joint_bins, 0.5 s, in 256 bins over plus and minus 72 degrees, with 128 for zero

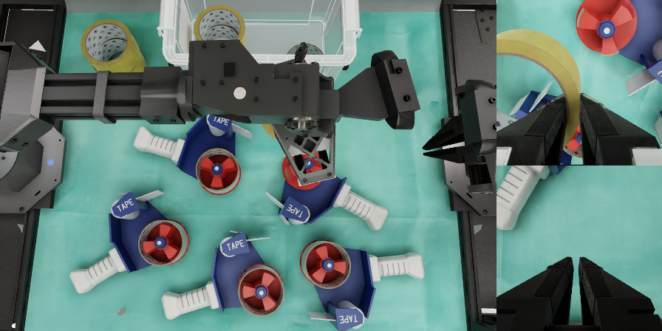R joints 3 -53 62 -1 52 2, -6 -279 152, -1 50 -87, 100 3 1, 0. L joints -2 31 -38 7 87 -15, 8 -70 196, 12 -15 -98, -97 -23 -8, 6. Camera -133 3 687, 19 1 -98, 1 -100 -1

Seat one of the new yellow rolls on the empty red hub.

128 128 128 128 128 128 0 123 139 133 119 109 143 0
